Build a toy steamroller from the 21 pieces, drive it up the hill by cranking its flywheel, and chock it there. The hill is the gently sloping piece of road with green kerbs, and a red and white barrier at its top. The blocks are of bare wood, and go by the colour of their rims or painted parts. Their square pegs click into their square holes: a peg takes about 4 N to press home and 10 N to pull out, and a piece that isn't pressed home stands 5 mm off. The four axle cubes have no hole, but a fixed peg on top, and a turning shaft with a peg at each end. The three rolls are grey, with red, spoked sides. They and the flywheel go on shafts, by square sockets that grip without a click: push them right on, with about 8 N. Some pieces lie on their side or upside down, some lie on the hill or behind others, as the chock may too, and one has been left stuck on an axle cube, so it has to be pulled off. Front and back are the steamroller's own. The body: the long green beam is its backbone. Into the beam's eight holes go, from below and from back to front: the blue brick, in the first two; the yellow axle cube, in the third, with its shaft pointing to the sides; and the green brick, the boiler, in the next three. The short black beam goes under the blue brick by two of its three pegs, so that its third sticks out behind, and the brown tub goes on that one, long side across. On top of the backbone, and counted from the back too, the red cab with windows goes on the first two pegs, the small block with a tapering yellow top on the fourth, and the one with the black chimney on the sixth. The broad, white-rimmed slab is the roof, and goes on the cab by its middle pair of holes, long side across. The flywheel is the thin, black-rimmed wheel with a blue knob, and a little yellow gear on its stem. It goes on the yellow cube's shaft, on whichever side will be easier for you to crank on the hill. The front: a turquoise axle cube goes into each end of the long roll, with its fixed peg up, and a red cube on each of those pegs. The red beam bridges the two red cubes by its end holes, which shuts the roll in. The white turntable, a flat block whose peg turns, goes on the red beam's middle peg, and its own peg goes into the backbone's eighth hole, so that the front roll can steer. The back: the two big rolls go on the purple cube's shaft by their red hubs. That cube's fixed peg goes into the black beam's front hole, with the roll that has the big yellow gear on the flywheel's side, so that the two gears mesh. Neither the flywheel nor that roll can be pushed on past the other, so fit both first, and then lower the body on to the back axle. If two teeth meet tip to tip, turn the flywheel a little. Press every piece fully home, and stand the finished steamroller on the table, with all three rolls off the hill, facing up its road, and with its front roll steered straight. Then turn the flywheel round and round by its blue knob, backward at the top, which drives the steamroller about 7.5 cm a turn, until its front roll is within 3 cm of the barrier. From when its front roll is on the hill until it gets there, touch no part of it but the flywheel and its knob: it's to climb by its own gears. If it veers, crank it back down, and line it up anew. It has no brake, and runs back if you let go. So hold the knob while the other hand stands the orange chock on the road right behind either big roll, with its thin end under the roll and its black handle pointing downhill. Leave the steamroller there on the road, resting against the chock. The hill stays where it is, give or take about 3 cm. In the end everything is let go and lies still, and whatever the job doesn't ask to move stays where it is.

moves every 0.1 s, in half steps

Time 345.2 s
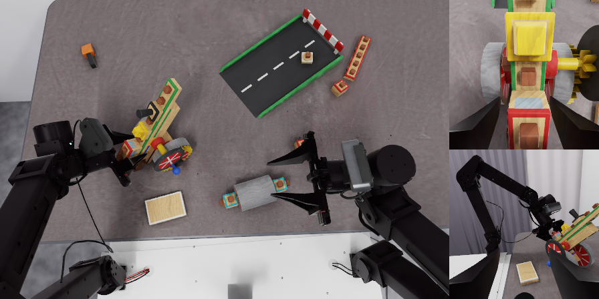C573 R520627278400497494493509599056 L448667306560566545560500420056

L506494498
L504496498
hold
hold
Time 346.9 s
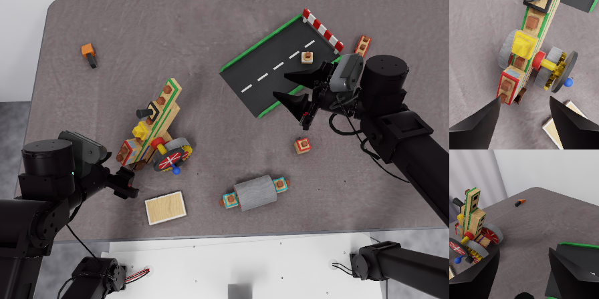C573 R529633332416531544551519584056 L446646291521579557593502462056

R558550584484526470500 L491484506518450491500
R562554578483524468500 L490486506516460491500
R569556569479522465500 L491492506510476494500
R573560563479522465500 L491494506506488498500
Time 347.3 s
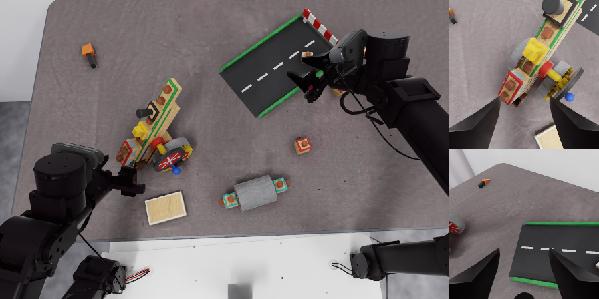C573 R541641347432552552567516572056 L446645291514574566598499480056

R579562552477520464500 L494496507504494500500
R583564546476516462500 L494498507505494502500
R587564534474514463500 L494496507503494503500
R590564526472512464500 L493496505503496501500
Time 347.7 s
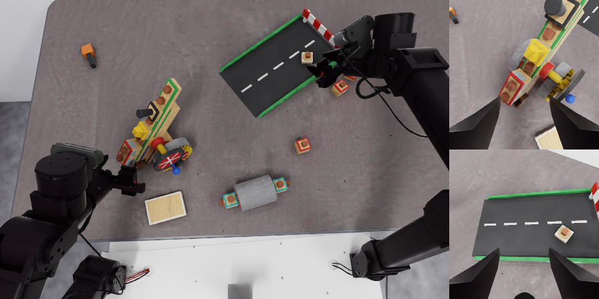C573 R557651356453572550578508562056 L446645292513574566598500482056

R592564514468508463500 L495496504
R594562507468506463500 L497498503
R595564494466504464500
R594564488465502467500
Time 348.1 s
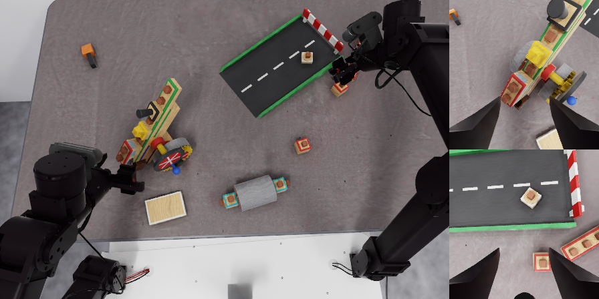C573 R575661359474589537582501557056 L445644292512573567598500482056

R580570485467500472500
R564576483469498478500
R530572488480498489500
R509564494490498497500
